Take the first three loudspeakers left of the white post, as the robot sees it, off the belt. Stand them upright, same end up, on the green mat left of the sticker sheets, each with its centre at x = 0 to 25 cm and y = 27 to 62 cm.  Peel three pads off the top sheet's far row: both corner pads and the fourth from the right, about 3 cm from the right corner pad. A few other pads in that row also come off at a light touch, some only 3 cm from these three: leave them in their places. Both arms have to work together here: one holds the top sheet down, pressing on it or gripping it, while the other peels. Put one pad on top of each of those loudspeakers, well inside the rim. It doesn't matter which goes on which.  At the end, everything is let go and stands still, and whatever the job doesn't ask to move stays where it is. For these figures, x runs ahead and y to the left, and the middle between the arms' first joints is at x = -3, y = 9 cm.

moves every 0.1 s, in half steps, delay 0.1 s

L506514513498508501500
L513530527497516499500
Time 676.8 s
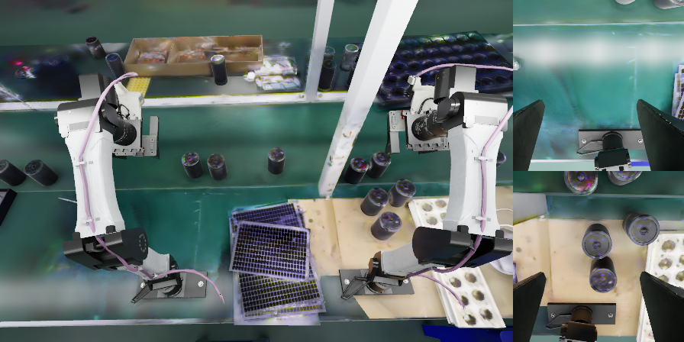C557 R595646362499587549600499503087 L419647361499588548600501500087

L525562555493532500500
L540586574488548500500
L552604586486560500500
L554608589486566500500
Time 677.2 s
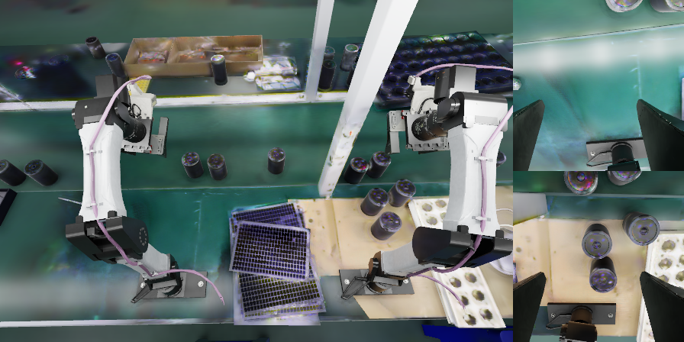C557 R595646362499587549600499503087 L422659372506590544599501483087

L556608588487570501500
L553608585488576503500
L552610578489572502500
L548606576494566502500
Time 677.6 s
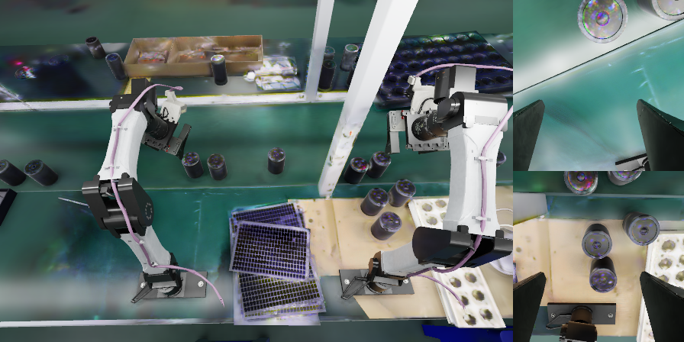C557 R595646362499587549600499503087 L429680386517594529588499452087

L540582563501554502500
L532562551503546501500
L522528531506532498500
L518510522505520497500
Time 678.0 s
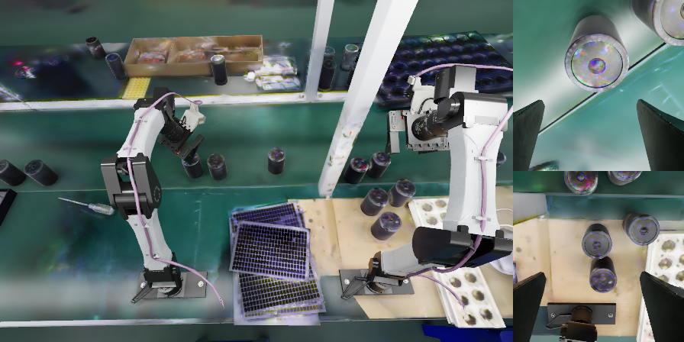C557 R595646362499587549600499503087 L432694392521596521575498434087

L517494515507512496500
L516492514507510496500
L516492514507508496500
L517492513507508496500
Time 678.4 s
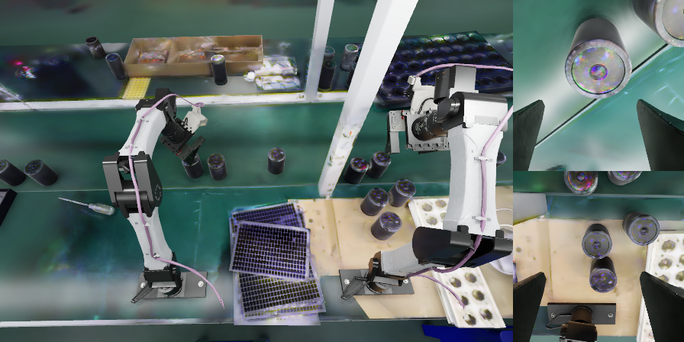C557 R595646362499587549600499503087 L432694393521595521573499432087

L516494511504506495500
L510494508
L504494507
L500498504
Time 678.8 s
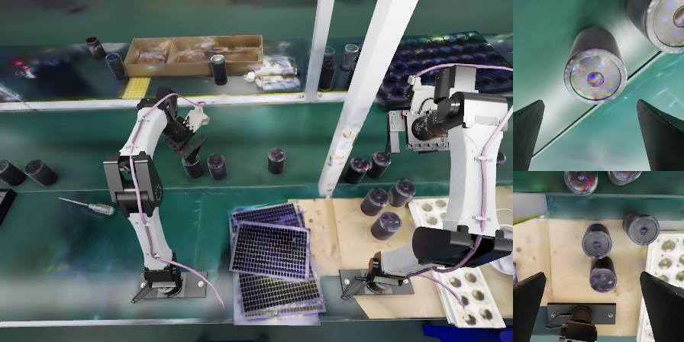C557 R595646362499587549600499503087 L434693394524594523571499430087

hold
hold
hold
hold
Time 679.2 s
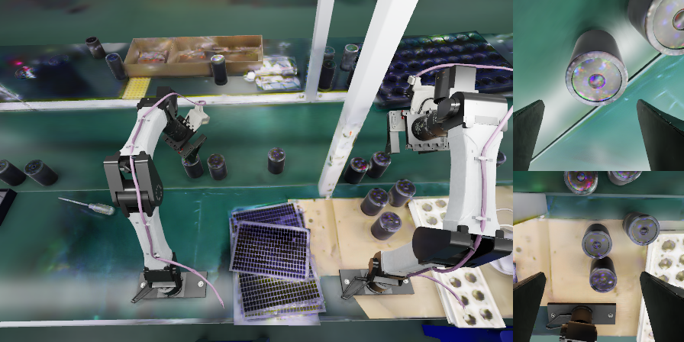C557 R595646362499587549600499503087 L434693395524594523571499430087

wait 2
L507524500
L515548502
L517580497
L516604480489498502500
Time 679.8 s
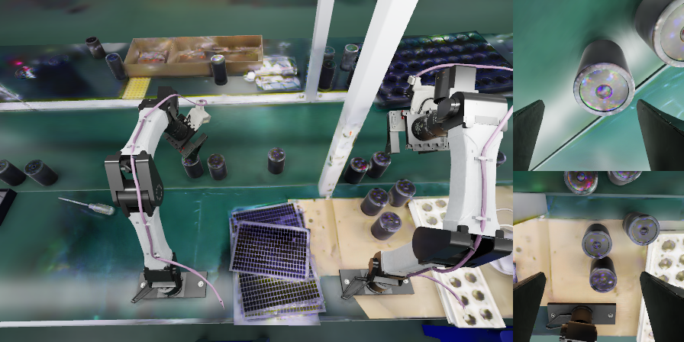C557 R595646362499587549600499503087 L436696398525593527570502429087

L507596477488496500500
L501580476488496500500
L498550478491496501500
L499530479492496503500
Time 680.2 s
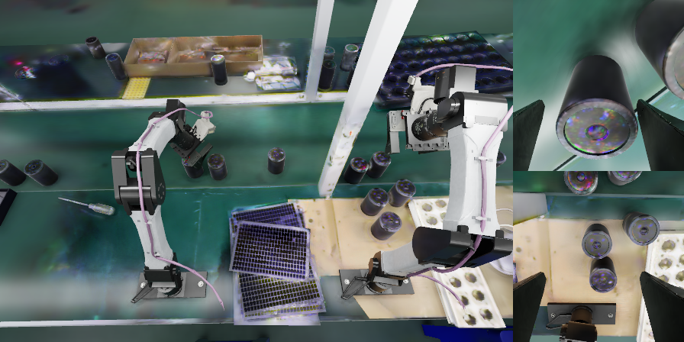C557 R595646362499587549600499503087 L437708397525594525570500429087

L498520482494496502500
L498518482494496502500
L498518482494496502500
L498518482494496502500
L499514487495496503500
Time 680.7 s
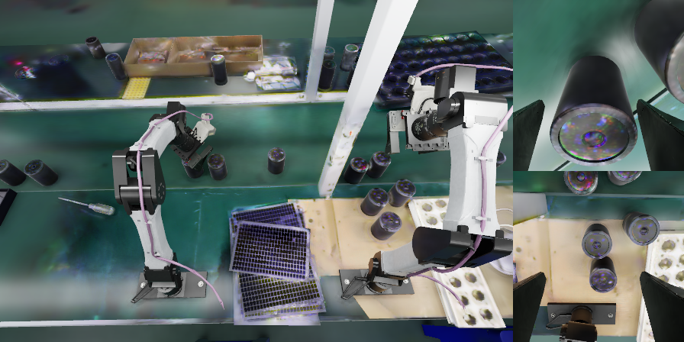C557 R595646362499587549600499503087 L437709396525594524570499429087

L498506494
hold
hold
hold
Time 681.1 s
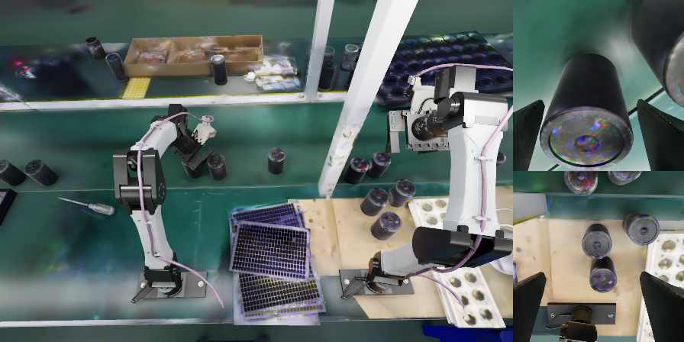C557 R595646362499587549600499503087 L437711395524595522571499430087

hold
hold
hold
L500498500502502499460
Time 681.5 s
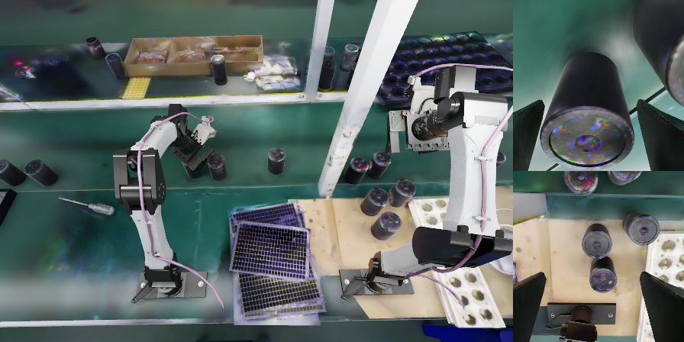C557 R595646362499587549600499503087 L437711395523595522572499430087

L500498500502502499460
L500498500500502500460
L502496499499500498460
L500496500499500498460
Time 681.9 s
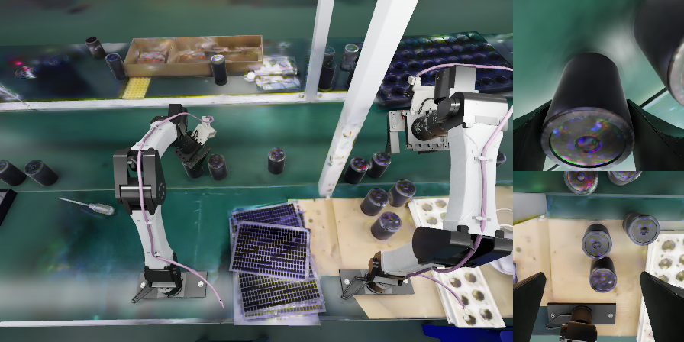C557 R595646362499587549600499503087 L437711395523595523572499430065

L500498500499500498460
L500470500
L500442500
L494404502
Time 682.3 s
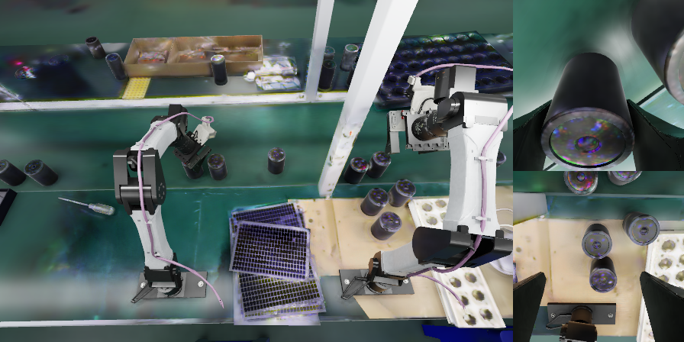C557 R595646362499587549600499503087 L437710391523596516572495430065

L486370516515498498490
L454388484519476500490
L423412449522456501490
L393442409517438501490
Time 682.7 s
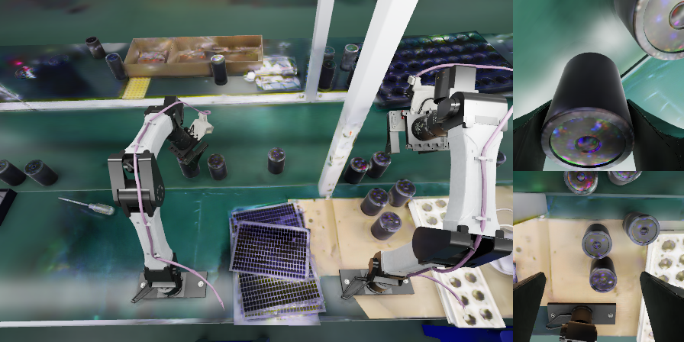C557 R595646362499587549600499503087 L433697387522595520576496435065

L381470391510430501490
L382490385507430503490
L387496385505430504490
L388496386505430504490
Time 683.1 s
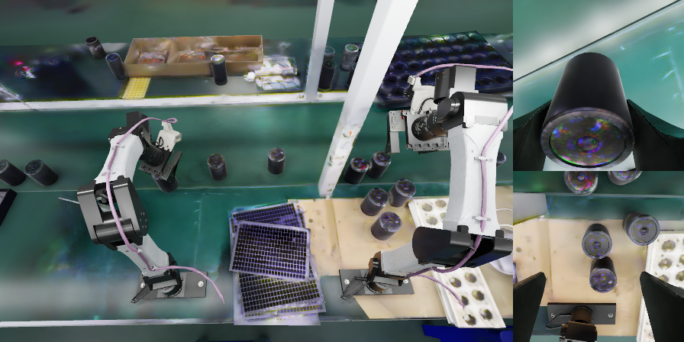C557 R595646362499587549600499503087 L416696369515595527593497462065

L387496389506430506490
L412520416506446506490
L437542441506464506490
L466554469502482503490
